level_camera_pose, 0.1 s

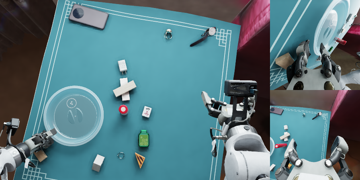R 261 683 107, 2 61 80, 100 0 -2, 121. L -319 916 -19, 51 74 44, 56 -67 48, 32. Camera 948, 0 99 16, 100 0 0
R565671277502561580600500498121 L420729245551574544556433548032

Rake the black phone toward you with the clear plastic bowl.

L421730246551574544556433548026
